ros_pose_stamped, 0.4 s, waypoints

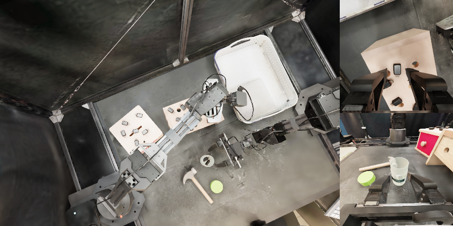R -6 69 38, -2 97 -25, 100 2 0, 46. L 190 7 145, 1 0 -100, -93 36 -1, 31. Camera 77 207 1058, 15 -7 -99, -40 -92 0
right_pose: {position: {x: -0.0065, y: 0.0688, z: 0.0377}, orientation: {x: -0.554, y: -0.564, z: -0.429, w: 0.438}}
right_gripper: {position: 0.0461}
left_pose: {position: {x: 0.1903, y: 0.0070, z: 0.1447}, orientation: {x: -0.566, y: 0.824, z: -0.002, w: 0.002}}
left_gripper: {position: 0.0311}

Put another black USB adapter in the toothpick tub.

right_pose: {position: {x: -0.0063, y: 0.0666, z: 0.0349}, orientation: {x: -0.559, y: -0.566, z: -0.425, w: 0.433}}
right_gripper: {position: 0.0007}
left_pose: {position: {x: 0.1897, y: 0.0086, z: 0.1401}, orientation: {x: -0.566, y: 0.824, z: 0.004, w: 0.002}}
left_gripper: {position: 0.0315}
